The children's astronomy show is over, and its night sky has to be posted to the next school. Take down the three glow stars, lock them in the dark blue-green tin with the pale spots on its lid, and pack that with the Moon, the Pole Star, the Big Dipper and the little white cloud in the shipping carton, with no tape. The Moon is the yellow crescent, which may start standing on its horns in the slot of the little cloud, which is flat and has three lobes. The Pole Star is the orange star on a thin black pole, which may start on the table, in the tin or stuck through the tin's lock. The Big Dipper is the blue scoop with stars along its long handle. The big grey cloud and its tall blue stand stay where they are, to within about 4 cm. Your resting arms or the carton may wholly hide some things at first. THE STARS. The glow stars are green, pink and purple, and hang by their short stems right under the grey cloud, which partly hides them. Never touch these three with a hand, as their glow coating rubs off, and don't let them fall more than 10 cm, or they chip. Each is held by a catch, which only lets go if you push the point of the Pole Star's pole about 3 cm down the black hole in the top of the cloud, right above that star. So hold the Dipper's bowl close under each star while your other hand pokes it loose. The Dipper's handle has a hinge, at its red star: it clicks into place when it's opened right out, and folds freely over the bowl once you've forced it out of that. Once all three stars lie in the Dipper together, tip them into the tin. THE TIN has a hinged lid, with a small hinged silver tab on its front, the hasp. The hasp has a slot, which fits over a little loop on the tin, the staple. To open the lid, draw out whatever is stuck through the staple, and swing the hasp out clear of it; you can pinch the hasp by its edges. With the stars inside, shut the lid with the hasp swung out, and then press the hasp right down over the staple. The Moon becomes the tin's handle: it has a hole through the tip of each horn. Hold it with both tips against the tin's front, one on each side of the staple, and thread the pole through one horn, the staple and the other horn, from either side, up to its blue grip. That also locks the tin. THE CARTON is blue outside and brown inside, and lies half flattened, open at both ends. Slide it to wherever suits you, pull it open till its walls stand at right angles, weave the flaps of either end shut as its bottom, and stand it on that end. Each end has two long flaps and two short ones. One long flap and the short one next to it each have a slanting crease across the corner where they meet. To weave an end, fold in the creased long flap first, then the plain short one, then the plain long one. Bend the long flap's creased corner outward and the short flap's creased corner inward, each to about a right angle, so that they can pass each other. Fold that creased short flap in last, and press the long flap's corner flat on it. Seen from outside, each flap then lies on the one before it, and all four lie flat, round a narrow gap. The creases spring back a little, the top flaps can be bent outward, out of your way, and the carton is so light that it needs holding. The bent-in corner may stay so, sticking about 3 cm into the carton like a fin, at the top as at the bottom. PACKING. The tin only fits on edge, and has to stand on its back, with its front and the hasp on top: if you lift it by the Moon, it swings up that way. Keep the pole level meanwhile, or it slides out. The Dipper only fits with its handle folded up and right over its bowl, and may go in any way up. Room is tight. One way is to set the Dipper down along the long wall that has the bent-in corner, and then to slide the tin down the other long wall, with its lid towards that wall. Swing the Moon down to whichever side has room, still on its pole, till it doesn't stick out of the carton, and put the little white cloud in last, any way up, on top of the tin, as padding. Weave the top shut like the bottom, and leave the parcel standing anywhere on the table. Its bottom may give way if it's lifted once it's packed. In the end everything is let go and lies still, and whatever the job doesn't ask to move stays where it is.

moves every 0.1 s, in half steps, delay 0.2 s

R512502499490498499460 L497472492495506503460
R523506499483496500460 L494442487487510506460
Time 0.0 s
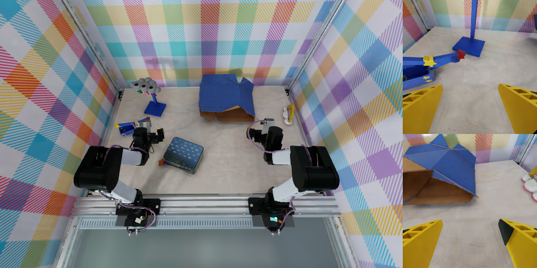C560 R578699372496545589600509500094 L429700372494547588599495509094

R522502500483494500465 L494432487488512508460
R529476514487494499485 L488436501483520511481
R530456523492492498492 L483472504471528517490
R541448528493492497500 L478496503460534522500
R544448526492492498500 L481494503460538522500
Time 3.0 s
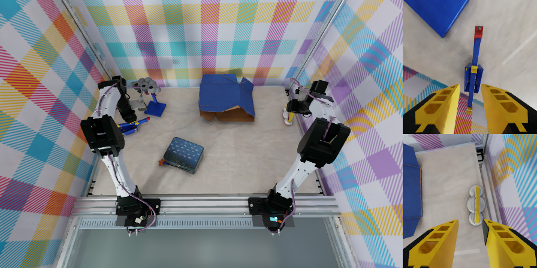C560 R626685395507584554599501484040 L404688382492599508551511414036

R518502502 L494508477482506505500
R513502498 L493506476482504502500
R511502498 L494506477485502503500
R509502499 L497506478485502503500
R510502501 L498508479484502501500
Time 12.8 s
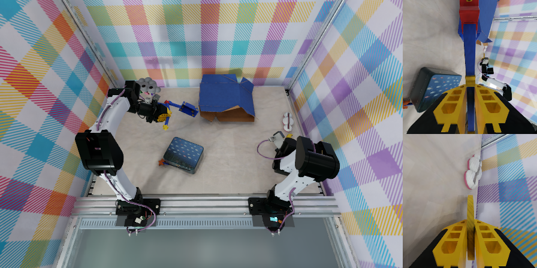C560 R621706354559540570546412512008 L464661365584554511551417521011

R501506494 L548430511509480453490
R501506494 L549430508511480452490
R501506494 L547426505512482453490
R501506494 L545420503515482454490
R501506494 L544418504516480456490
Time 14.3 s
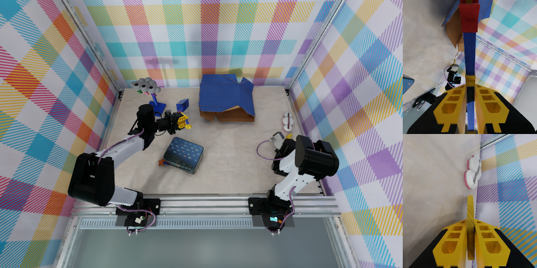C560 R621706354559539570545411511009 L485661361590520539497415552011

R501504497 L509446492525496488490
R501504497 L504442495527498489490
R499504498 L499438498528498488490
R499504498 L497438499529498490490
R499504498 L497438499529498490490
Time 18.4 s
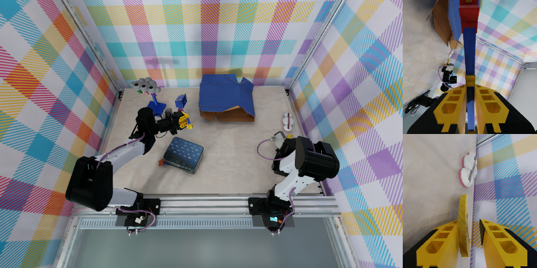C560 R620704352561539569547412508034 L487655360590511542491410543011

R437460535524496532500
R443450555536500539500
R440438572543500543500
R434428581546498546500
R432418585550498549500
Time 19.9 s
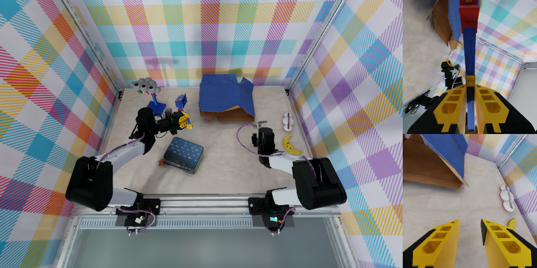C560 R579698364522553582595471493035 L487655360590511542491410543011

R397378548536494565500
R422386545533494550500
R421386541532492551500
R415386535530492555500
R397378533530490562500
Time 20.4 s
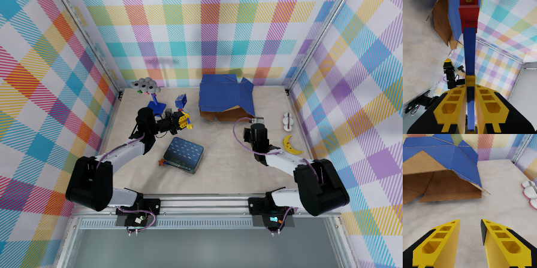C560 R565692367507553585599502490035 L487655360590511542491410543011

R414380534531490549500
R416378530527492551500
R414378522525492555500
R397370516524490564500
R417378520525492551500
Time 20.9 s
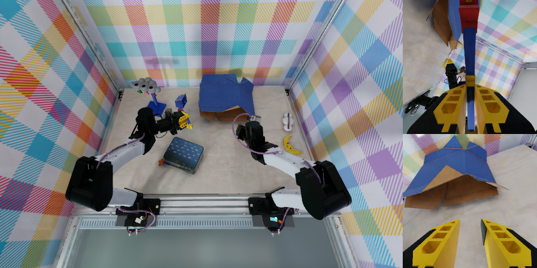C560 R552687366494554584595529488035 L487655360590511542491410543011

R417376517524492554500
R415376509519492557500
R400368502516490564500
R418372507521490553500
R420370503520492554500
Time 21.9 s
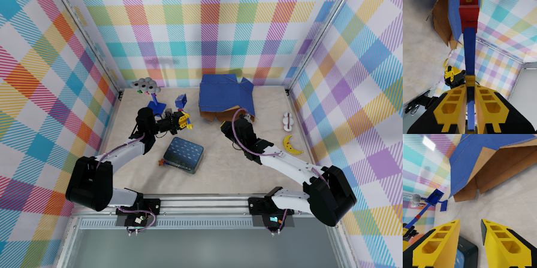C560 R529675359470553579571568482035 L487655360590511542491410543011

R411364471505488564500
R427368481510490554500
R431366479508490555500
R428368471503490558500
R421362457496488563500
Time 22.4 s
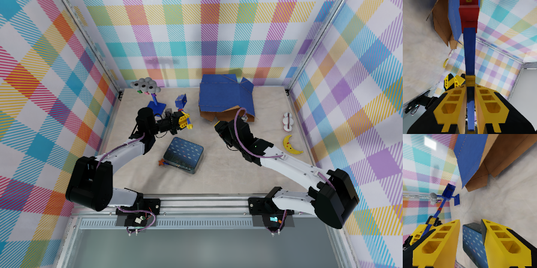C560 R520668353458552575554580474035 L487655360590511542491410543011

R434370470504490553500
R437368467501490555500
R439372464498490554500
R436368459497488557500
R440366461501488555500
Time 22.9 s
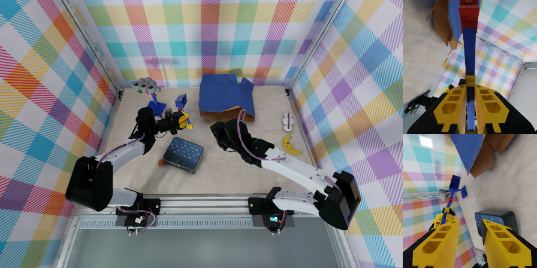C560 R511662345447552567535585461035 L487655360590511542491410543011

R442378479505490547500
R442390493509490542500
R442398503513492537500
R443406509515490533500
R443406509517490532500
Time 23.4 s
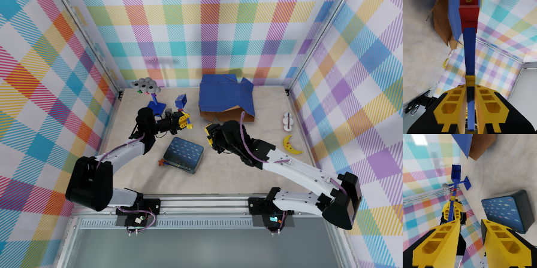C560 R505657340440550562522585452035 L487655360590511542491410543011

R446400512520490533500
R443394512521490534500
R441394513522488536500
R443394512523488535500
R450392512525488534500
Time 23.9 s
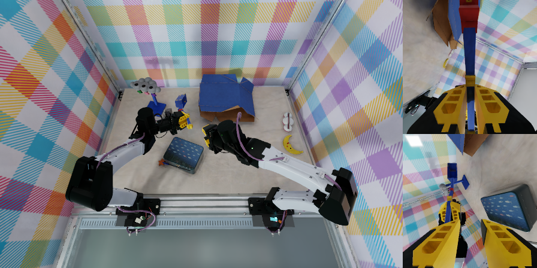C560 R502659340440553560520583448035 L487655360590511542491410543011

R453390510527488533500
R455388511528488532500
R456388510527488530500
R456390510527488530500
R461400510526490528500
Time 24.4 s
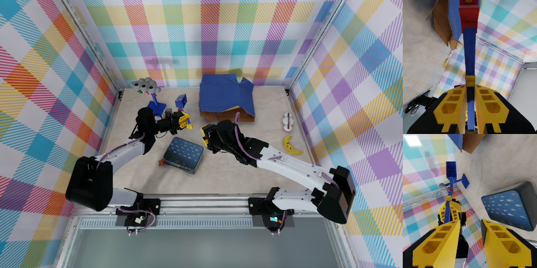C560 R501659340439552560518583447035 L487655360590511542491410543011

R472426509522492522500
R481450508517496515500
R488464508512498511500
R493472507510500508500
R496482505506500506500
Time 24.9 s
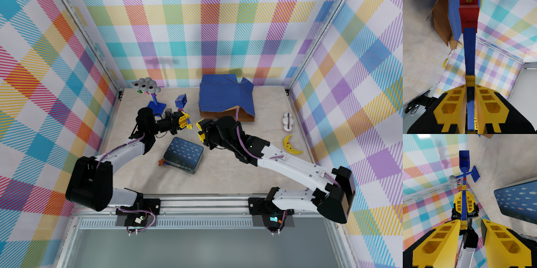C560 R496648341431540561512589455035 L487655360590511542491410543011

R499492503
hold
hold
hold
R503504501
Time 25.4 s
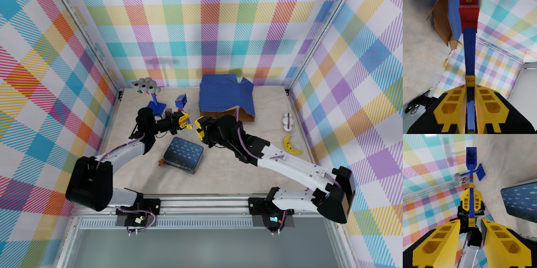C560 R495645342430536562509590458035 L487655360590511542491410543011

R503504501
R503504501
R503504501
R502504499
hold
R503504501
R485506513
R472510523501500502500
R469508526
R471506525
R474496522503500505500
R474490522504500507500
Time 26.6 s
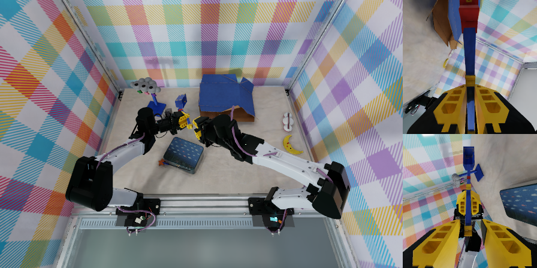C560 R492649344431539561511589456035 L487655360590511542491410543011

R477492520503500505500
R480496516
R481496515
R481498515
R482500517
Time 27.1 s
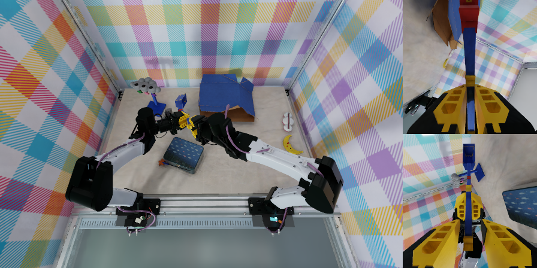C560 R488650347431538561511590457035 L487655360590511542491410543011

R485498513501500502500
R489494509
R493490507
R496492505
R496498505
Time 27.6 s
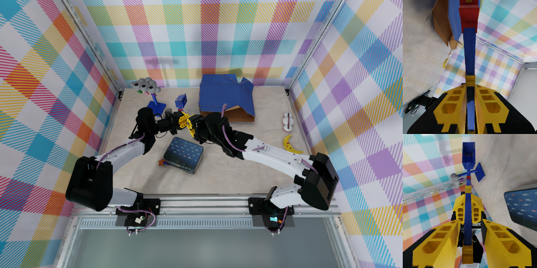C560 R486651348430538561511590457035 L487655360590511542491410543011

R495498503
R497500502
hold
hold
hold
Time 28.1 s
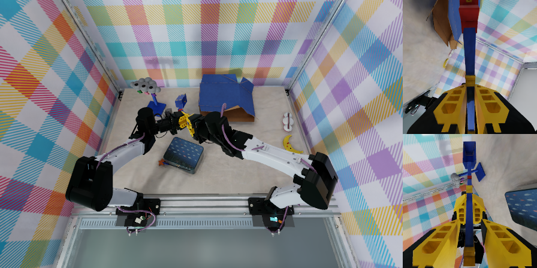C560 R486651349430538561511590457035 L487655360590511542491410543011

hold
R500498500501500502465
R500498500501500502465
R500500500500500500486
R500500500500500500490
R500500500500500500490
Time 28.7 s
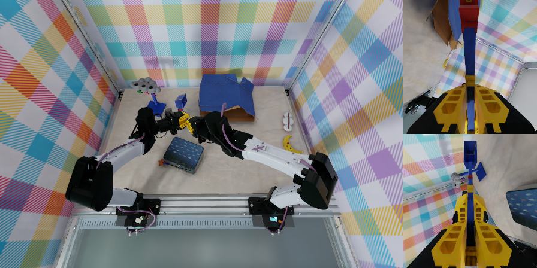C560 R486650349430537561510590458010 L487655360590511542491410543011

R500500500500500500490
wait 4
L500500500500500500520
L500500500500500500520
L500500500500500500516
hold
hold
hold
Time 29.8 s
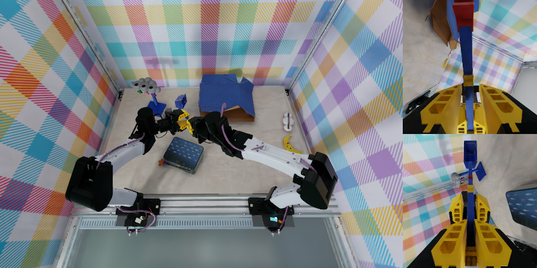C560 R485651349430537561510590457010 L487655360590511542491410542029

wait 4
L472504487495500503527
L446508474492500506527
L427514460488502508514
L442530460487504509500
L452568453470508520500
L453596452455508530500
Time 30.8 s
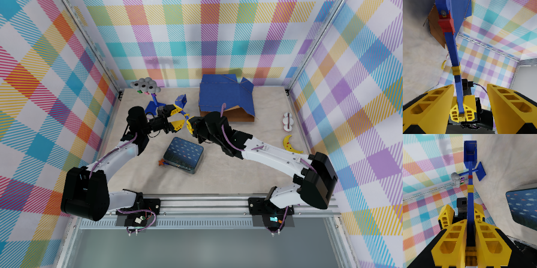C560 R485651349430537561510590457010 L478648358588509546490408538056

R508510487513494491490 L441606448445506537500
R517522474525486480490 L439594445445504540500
R525534462534480472490 L442588438446506541500
R531534453542476469490 L442592431443506541500
R527518451547474473490 L439598430441504542500
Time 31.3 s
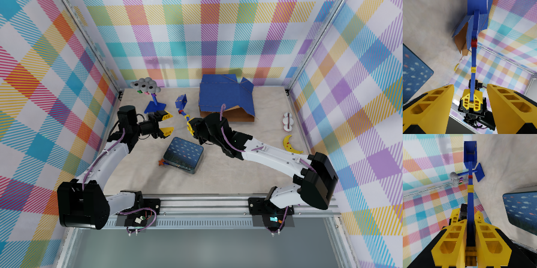C560 R487654348431539561517591461010 L467657354584532544505415553056

R524510450551472475490 L437604431438502544500
R520508455553472474490 L440612432435500543500
R520510458551472473490 L443610430435500543500
R516510463551472473490 L445608429437498542500
R514512467551472473490 L446604430438498544500
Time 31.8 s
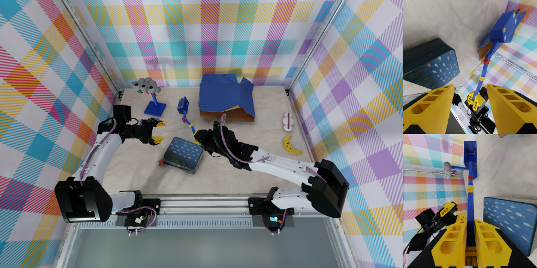C560 R493663339429540558540590486010 L456668347571561534524433571056

R508510476551472473490 L449606431440496543500
R504510481551472473490 L450604433440496543500
R496506491551472473490 L453606430440496543500
R491506494549470472490 L455606426438496544500
R484508501549470472490 L456608421436496545500
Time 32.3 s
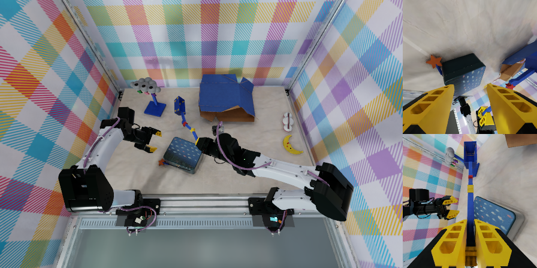C560 R495669335428540557558580516010 L447683342551584518535460585056

R480516506546470469490 L458608415434494545500
R474522515545470467490 L468586420444494531500
R470518520545470467490 L480560424455494518500
R466504532548470470490 L488538431463496510500
R462484540551470475490 L493530435466496506500
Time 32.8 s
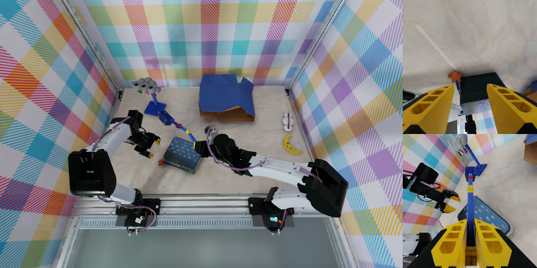C560 R492673335427542553567559545010 L441696338532595502540485591056

R457474543553470479490 L495528436467498505500
R457476541550470478490 L497528435466498503500
R468478528539476486490 L499524441469498504500
R471482525534478487490 L499516455475498502500
R472482523533480488490 L500506471484498501500
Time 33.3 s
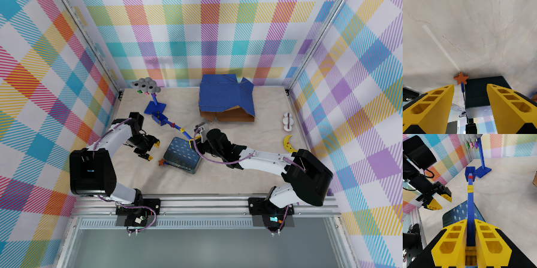C560 R487677342427545552567532567010 L440699335529596496539492592056

R470484527533480488490 L500502483493500500500
R477484520524484493490 L501500490
R481484518521486495490 L499500496
R481482518519488497490
R477482520519488497490
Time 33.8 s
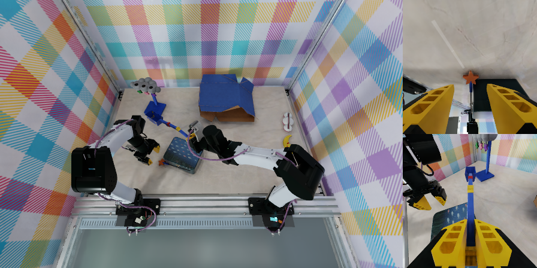C560 R484678346427545551562513578010 L440701330528595487538501592056

R477484520518488495490
R479488519518488495490
R484488516515490497490
R488490511509492499490
R491490508507494503490
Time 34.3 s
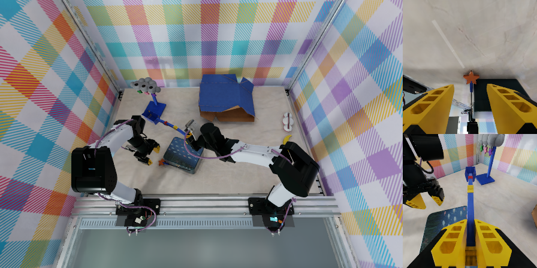C560 R481677348426545551558503581010 L440701330528595487538501592056

R490488507505496504490
R492488506503496505490
R492488506503498505490
R492488506
R493488504
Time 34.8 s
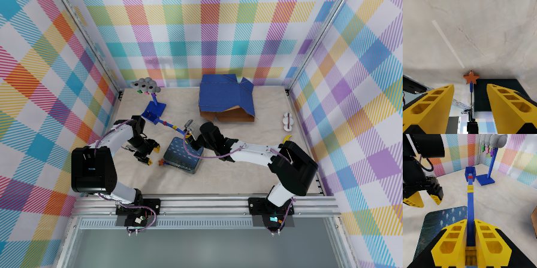C560 R481678349426545550556499583010 L440701330528595487538501592056

R495490503
R497492502
R498496501
hold
hold
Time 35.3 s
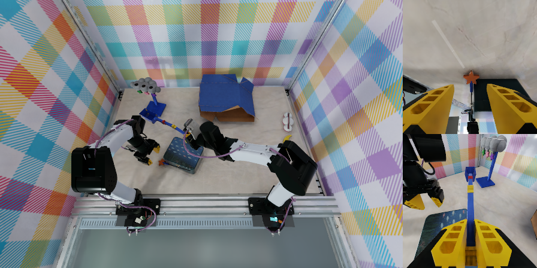C560 R480676350425542551556499583010 L440701330528595487539501592056

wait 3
L510516508502496499500
L519532511506494498500
L519532511506494498500
L522534507503494498500
L520532508502494499500
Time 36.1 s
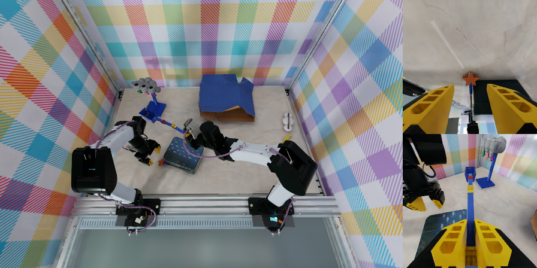C560 R480676350425542551556499583010 L441703329528595488539500592056

L519532504
L518532502
L516530502
L514530500496496498500
L513526498494496499500
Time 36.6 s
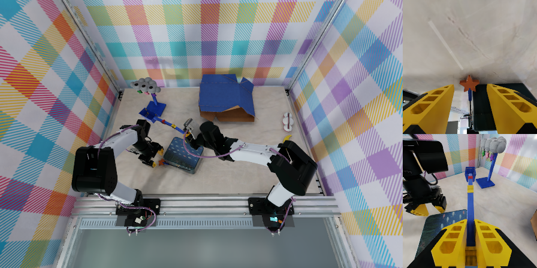C560 R480676350425542551556499583010 L444707329528596491539497592056

L512526497493496497500
L512526492492496498500
L511526491492496498500
L510522493492496498500
L509516496493496497500
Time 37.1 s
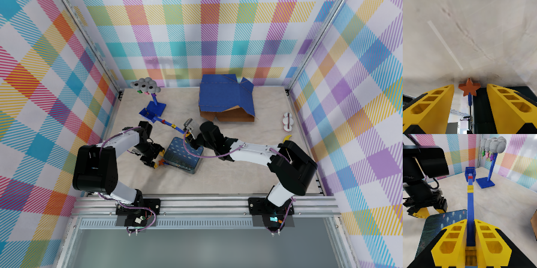C560 R480676350425542551556499583010 L445710328527596490539498592056

L508514497494496499500
L508514497494496499500
L508514497493498497500
L505514497493496497500
L505510497494498499500
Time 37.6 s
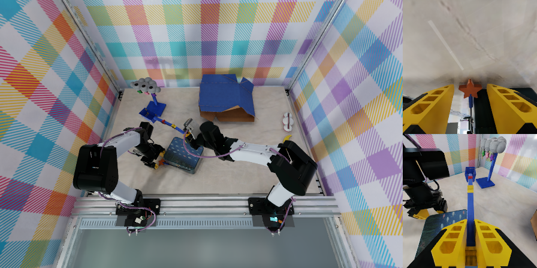C560 R480676350425542551556499583010 L445711328527596490539499592056

L506504498
L504502499
hold
hold
L502500499499500498460
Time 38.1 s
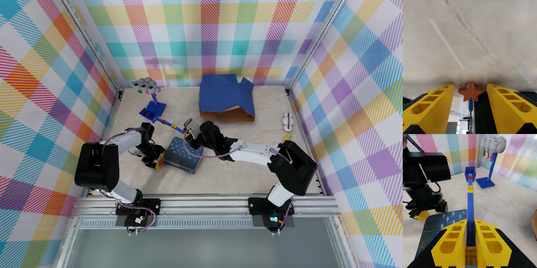C560 R480676350425542551556499583010 L446712328527595488538501593056

L500500500499500498460
L500500500500500500462
L500500500500500500462
L500500500500500500462
hold
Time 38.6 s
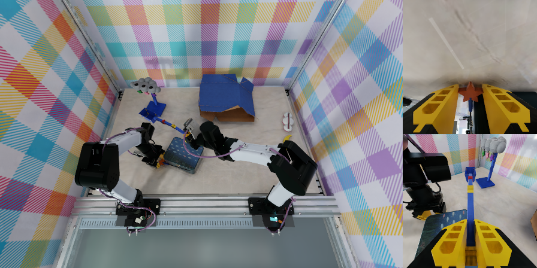C560 R480676350425542551556499583010 L446712328528595488538501593039

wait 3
L493496500501500504490
L488494501502498511490
L482492502504498514490
L477488506506500520490
L470484508508500523490
L462478511510502529490
L454476514512502533490
L449472517513502534490
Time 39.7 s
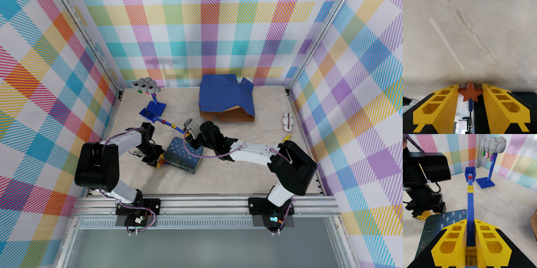C560 R480676350425542551556499583010 L445712328527596488537501593039

L443470519513502534490
L440468521512504535490
L435468522513504534490
L432466524513506534490
L425466529514506532490
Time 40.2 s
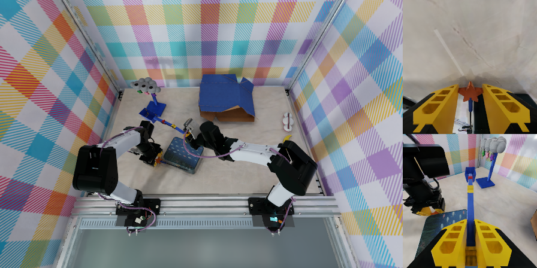C560 R480676350425542551556499583010 L441710330515599492537501593039

L422466531513508530490
L419468533511508524490
L419470533509508520490
L418474529505506518490
L422482521500506517490
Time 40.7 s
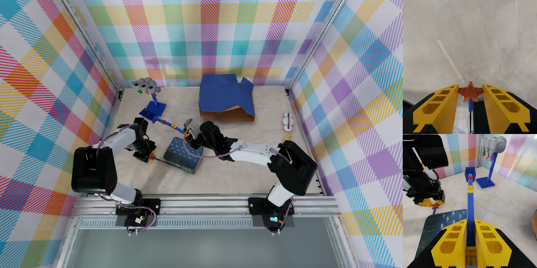C560 R480676350425542551556499583010 L431707334507600497537500593039

L440456514504508524490
L455428511511512531490
L466410511516514535490
L471392515525516537490
L473386518527516537490
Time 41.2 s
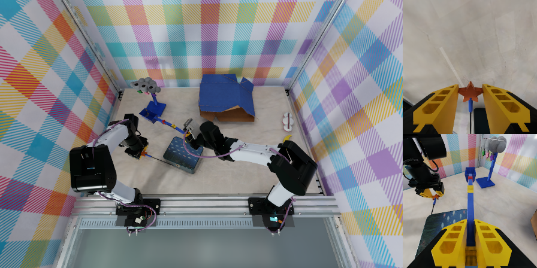C560 R480676350425542551556499583010 L421702338498600501538500592039

L474394515525514537490
L475392520525514537490
L477390523526514538490
L476390526527514537490
L478386532530514538490
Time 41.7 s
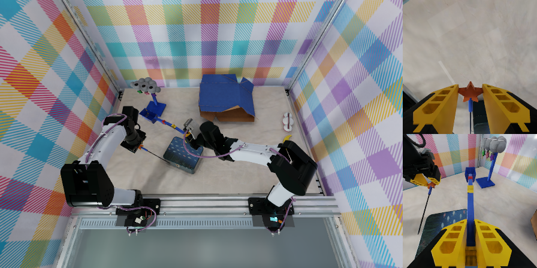C560 R480676350425542551556499583010 L421687341485598515546493588039

L480384535530512538490
L481384539530512538490
L483382543532512536490
L483382543532512536490
L485382546533512538490
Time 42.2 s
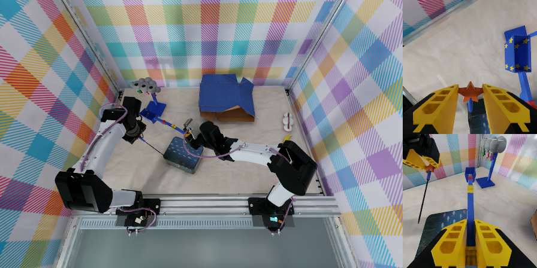C560 R480676350425542551556499583010 L421672349474591531556488582039

L483408533526508531490
L483408533524506532490
L485404539527506533490
L490386550531510535490
L488408539527506530490
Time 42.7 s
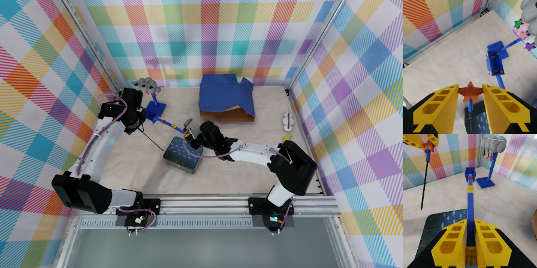C560 R480676350425542551556499583010 L423657356465582546565485575039

L487404542527506530490
L490400546530506530490
L495380557537508533490
L492396546535506527490
L492392546535504527490
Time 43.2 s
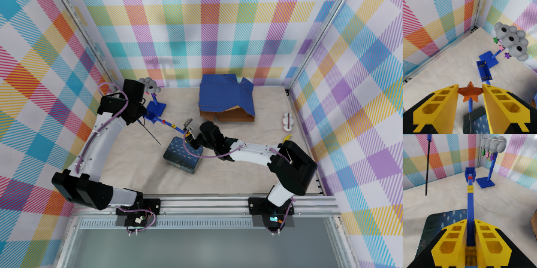C560 R480676350425542551556499583010 L424645362460572556572487568039

L494388548535504527490
L497370557542506530490
L494388545538504525490
L495388547538504525490
L497382550541504525490
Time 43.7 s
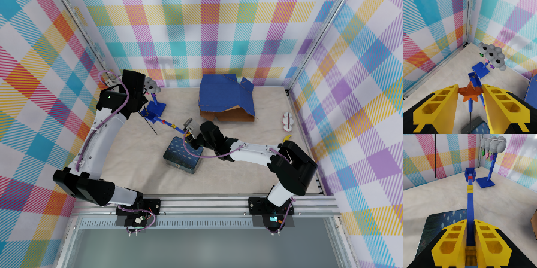C560 R480676350425542551556499583010 L426634369458562567578487561039

L503368558545506528490
R499498498500498500490 L505364564551506529490
R496494498501496502490 L504362567552506530490
R495492496 L502370561549504527490
R500494522504494507490 L506370566552506528490
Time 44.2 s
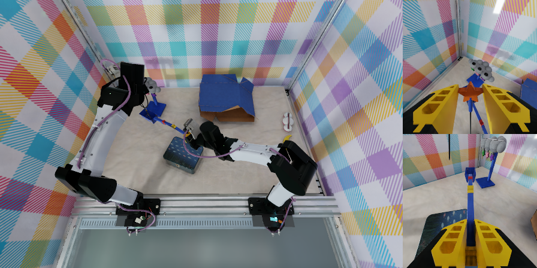C560 R480676350425542551556499583010 L428623379458547578585489552039

R506498544508492512490 L510368568556506530490
R506496549509492513490 L505378554553504525490
R510494558512492514490 L506388559551504526490
R509486559514492514490 L508398562549506527490
R501480548514490514490 L507416553543506521490
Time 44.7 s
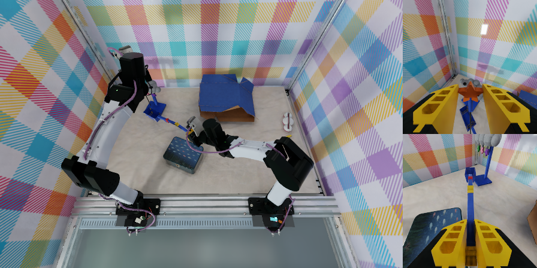C560 R484681357426543551557501582010 L432610393461522589591494541039

R495476532512492511490 L508432555538506520490
R487464513512492511490 L503436551536506517490
R483458507512492511490 L499438549534504515490
R483460507511492509490 L496440534531502510490
R483462504511492509490 L493442522528500505490
